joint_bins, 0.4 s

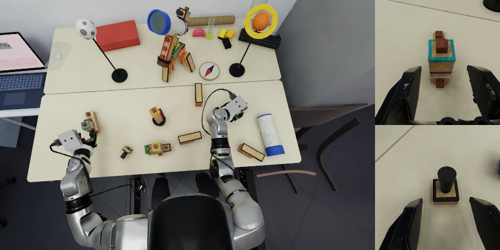R joints -51 3 -19 35 20 17 -66, 387 -235 36, 42 -75 -51, -87 -49 -1, 48. L joints 0 56 28 -6 -62 46 8, 295 384 89, 82 27 -50, 32 -95 2, 47. Camera 138 0 703, 27 -1 -96, -5 -100 0

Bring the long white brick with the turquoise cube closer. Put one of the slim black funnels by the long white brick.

128 128 128 129 128 128 128 149 128 128 129 128 126 129 128 150
